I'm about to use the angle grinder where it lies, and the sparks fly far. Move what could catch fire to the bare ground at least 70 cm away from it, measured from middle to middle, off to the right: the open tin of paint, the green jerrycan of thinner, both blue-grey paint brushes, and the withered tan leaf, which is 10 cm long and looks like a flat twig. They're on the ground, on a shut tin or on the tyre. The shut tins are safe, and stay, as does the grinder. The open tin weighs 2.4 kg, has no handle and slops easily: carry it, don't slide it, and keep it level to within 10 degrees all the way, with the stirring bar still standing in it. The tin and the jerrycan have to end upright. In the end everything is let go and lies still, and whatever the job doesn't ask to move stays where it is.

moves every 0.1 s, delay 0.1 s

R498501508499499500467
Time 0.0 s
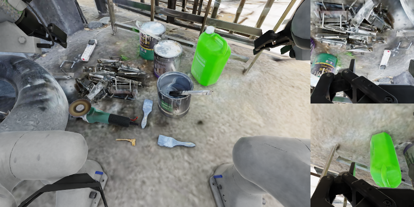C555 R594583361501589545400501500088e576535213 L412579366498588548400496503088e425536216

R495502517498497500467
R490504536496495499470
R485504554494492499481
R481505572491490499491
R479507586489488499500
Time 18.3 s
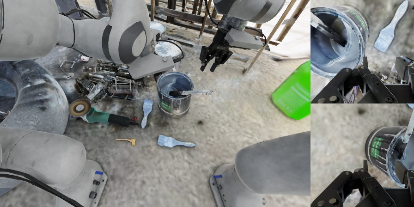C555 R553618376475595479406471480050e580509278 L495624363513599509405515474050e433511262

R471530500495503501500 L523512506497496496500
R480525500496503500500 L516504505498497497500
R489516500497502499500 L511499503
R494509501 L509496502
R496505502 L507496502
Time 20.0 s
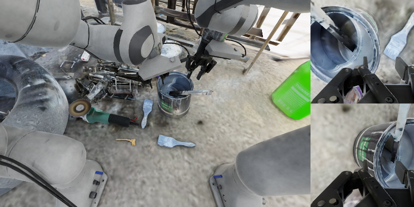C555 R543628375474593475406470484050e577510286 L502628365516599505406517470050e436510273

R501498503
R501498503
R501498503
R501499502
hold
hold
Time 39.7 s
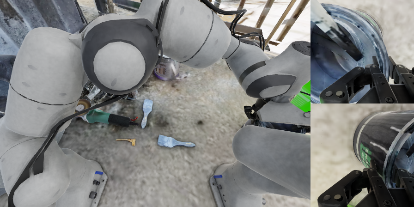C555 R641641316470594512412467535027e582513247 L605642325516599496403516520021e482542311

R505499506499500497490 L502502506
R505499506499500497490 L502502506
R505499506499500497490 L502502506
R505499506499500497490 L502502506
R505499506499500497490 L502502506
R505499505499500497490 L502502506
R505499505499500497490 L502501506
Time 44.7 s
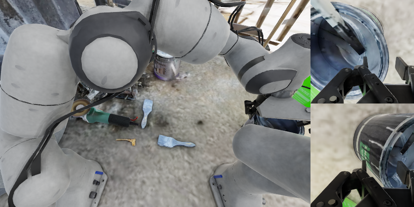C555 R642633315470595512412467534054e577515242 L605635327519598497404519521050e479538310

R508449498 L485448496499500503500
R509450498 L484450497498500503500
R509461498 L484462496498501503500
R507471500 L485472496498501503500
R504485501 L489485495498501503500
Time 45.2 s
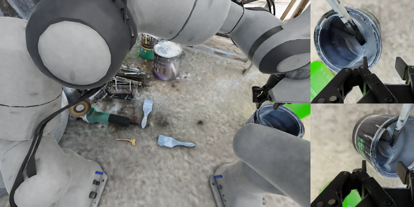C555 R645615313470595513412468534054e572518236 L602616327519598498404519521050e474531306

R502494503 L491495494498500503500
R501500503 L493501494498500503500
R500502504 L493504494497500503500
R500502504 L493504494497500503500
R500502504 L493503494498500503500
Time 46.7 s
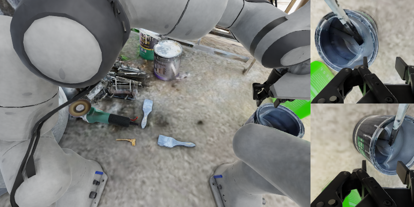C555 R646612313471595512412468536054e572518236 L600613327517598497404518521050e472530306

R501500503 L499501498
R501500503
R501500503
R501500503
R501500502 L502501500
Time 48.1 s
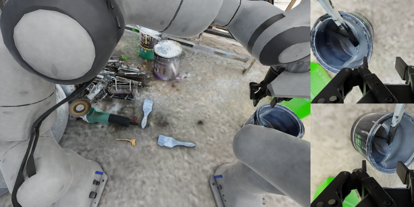C555 R644612318471595509409470530054e574517237 L595613327515599496403516520050e469527305

R458520570496477492500 L424476514508498501500
R454523571496475491500 L411478517510498501500
R452524570495474491500 L402480519511498501500
R447526563495473491500 L395482520511498501500
R443527558495472491500 L392483521512497500500
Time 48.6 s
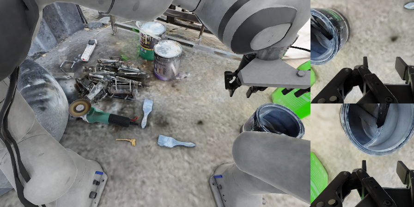C555 R627617344481598497402481501054e582513248 L570605333512599501402511518050e452515292

R438528548495471491500 L391483522513497500500
R434528541495471491500 L392482522513497500500
R430530530495472491500 L393481521513498499500
R428530521495472490500 L395481520512498499500
R427531510495473490500 L396481519512498499500
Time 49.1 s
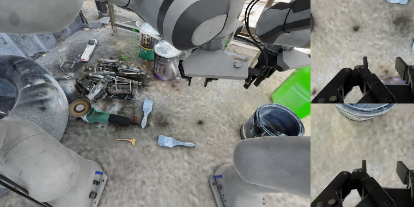C555 R600627361496599486407491465054e583510264 L533599341508599512401506515050e431510267

R427532501496473489500 L397481518511498499500
R429533490496472489500 L398481516511498500500
R430533480496471489500 L398481515510498500500
R434531468496470489500 L398482515511499501500
R438530459497470489500 L398482516511499502500
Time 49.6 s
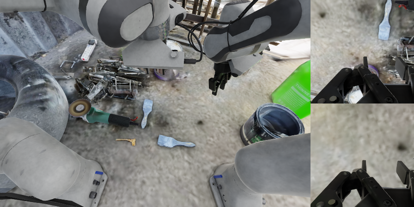C555 R569638361514597481425498434054e579509274 L497593350506597522401504511050e415517245

R445527448497470489500 L398482516511499502500
R451524440497471490500 L399482516511499502500
R459521433497472490500 L400482515511499502500
R465519429498473490500 L402483515511499503500
R470518429498473491500 L404483515510499503500
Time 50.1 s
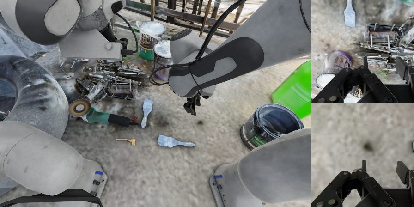C555 R544647340533593484454500411054e573509274 L460587358503594533400501508050e407528228

R473518431497474491500 L405483515510500503500
R481523443497479492500 L413485514509500503500
R486530454497484494500 L420486514508500503500
R494538469498491496500 L434488513508500503500
R498545482498496498500 L445489514507501502500
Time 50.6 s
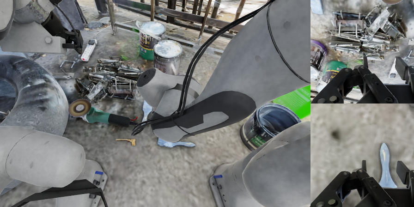C555 R532655318545589493483501401054e569510274 L426582363500591541400498504050e409537218

R503541492 L460491513506501502500
R505535496 L470492512505501502500
R505523500 L482492510504501502500
R504513503 L489493508504502502500
R504505506 L493493508503502502500
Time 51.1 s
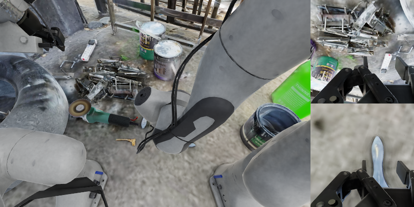C555 R531667313547588492485499401054e561512284 L413580365499589545400497503050e411538216

R504502506 L494494507503502502500
R505501506 L495494507503501502500
R505501506 L495494507503501502500
R505501506 L495494507503501501500
R505501506 L495494507502501501500
R506501506 L495495507502501501500
R506501506 L495495506502501501500
R505501505 L495495506502501501500
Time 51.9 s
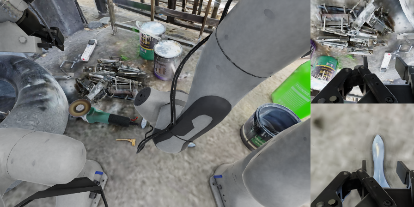C555 R531667313547588492485499401054e560512286 L413580365498589545400497503050e411538216

R504501503 L495495506502501501500
R504501503 L495495506502501501500
R504501503 L495495506502501501500
R504501503 L496495506
R504501503 L499496505
R504501502 L501498504
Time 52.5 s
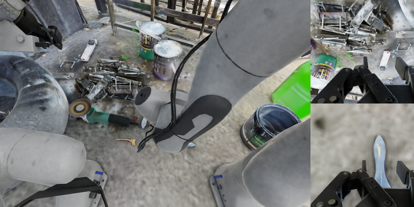C555 R531667314547588493485499401054e560512286 L412579366498589546400496503050e411538216

R503501500 L502499503
R503501499 L502500503
R502501498 L502500503
R502501499 L502500503
R501501499 L502500503
R501500499 L502500503
R501500498 L503500503
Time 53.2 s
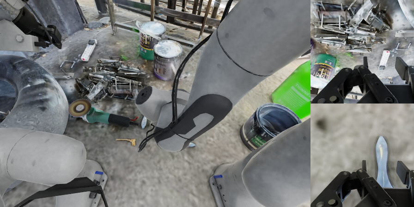C555 R532668315547588493485500401054e560512286 L411579366498588547400496503050e411538216

R501500498 L503500502
R501500498 L502499501
R501500498
R501500498
R501500498
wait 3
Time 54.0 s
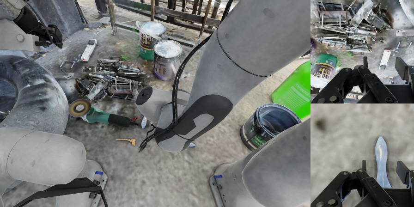C555 R532668314547588493485500401054e560512286 L412579367498588547400496504050e410537217

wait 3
R500504500
R500508499500499500500
R500513498
R500516497
R499516496
R499515496499499499500
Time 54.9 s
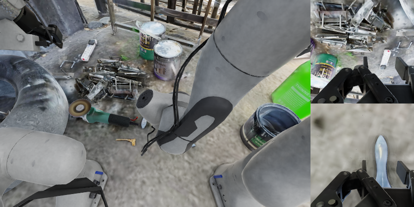C555 R532670314547588494486501401054e559512287 L412579367498588547400496504050e410537217

R499512498499499500460
R499508500499499500460
R499505501499500500460
R499504502500500499460
R499503502500500499470
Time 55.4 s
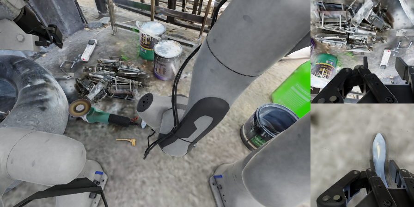C555 R532673313546588494487500401026e558513290 L412579367498588547400496504050e410537217

R499503502500500499478
R499503502499500499478
R499503502499500499478
R499494502
R499484502
R499470502
R500456502
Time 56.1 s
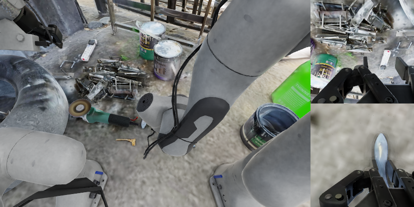C555 R532672313546588494486500401022e558513289 L412579367498588547400496504050e410537217

R501454503
R501457502
R502469500
R503481497
R503489495
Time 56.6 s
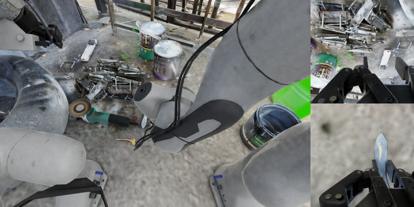C555 R531661315546589495486502401022e565510278 L412579367498588547400496504050e410537217

R503493493498498499490
R502494493497499499490
R501494494497499499490
R501494494
R501494495
R501494495
R501494495
R501494495
R501494495
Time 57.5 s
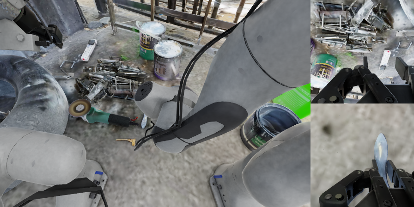C555 R532660314546588495486502401022e566510276 L412579367498588547400496504050e410537217

R500494496
R500495497
R499496499
R500498500
hold
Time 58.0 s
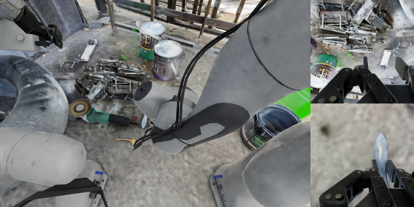C555 R532659313547588494487500401022e567510275 L412579367498588547400496504050e410537217

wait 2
R503496508
R505492517
R511485535
R515479552
R524474569
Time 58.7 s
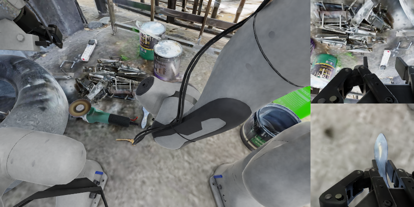C555 R534657317547588493487499401022e568510274 L412579367498588547400496504050e410537217

R531472579
R541474581
R547476579
R556482574
R562486569
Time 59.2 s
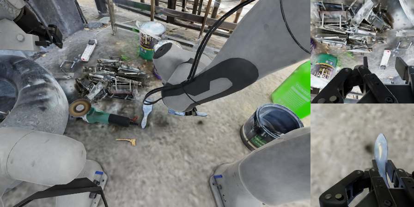C555 R547647343546589493486499401022e571509276 L412579367498588547400496504050e410537217

R569492563
R572497558
R575503554
R576509552
R579517545
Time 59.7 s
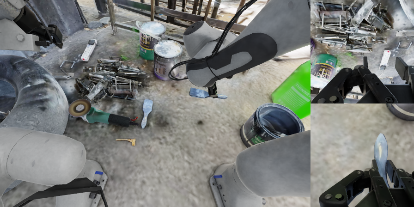C555 R573642362547588492486499401022e575509279 L412579367498588547400496504050e410537217

R581523538
R582531526
R582536517
R576539507
R570541500
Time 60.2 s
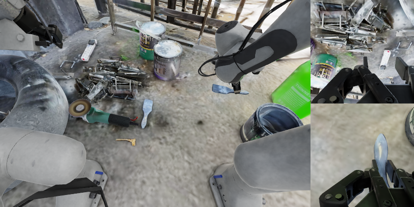C555 R604647371547588492485499401022e579510288 L412579367498588547400496504050e410537217

R558542497
R549542495
R536542497501497501490
R528543498
R518543501
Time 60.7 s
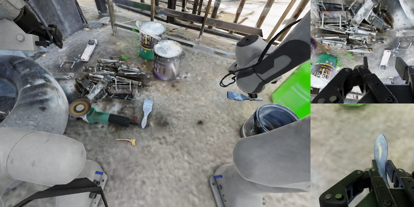C555 R624657368548588492486499401022e584512296 L412579367498588547400496504050e410537217

R512544503
R507539506
R504534507
R503527507501500501526
R503521507502500501526
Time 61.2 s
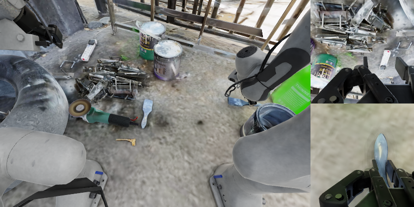C555 R628668367548587492487498401022e586516306 L412579367498588547400496504050e410537217

R503516506502500501526
R502514505502500501517
R501513504502500502508
R501513504
R501513503
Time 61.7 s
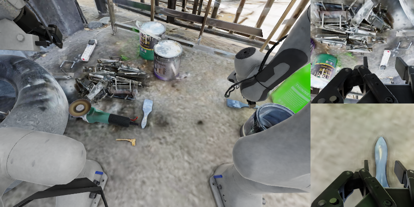C555 R628669368548587492487499401048e587517309 L412579367498588547400496504050e410537217

R501513503
R501513503
R501513503
R501513503
R502511502
R502508501
R501505501
R500502502
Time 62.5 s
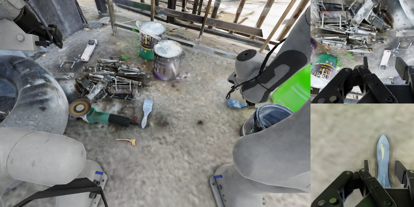C555 R629672368547588493487499401048e587519311 L412579367498588547400496504050e410537217

hold
hold
hold
hold
R499490501500497500500
R499482501499495501500
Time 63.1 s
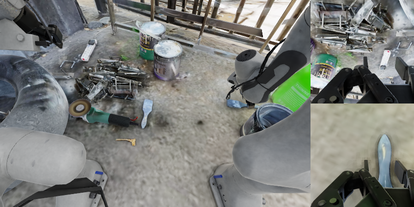C555 R629673368547588494487500401048e587519311 L412579367498588547400496504050e410537217

R491467504498489503506
R483453507497484504506
R460454514495480506505
R440460518494478507500
R425473520493477506500
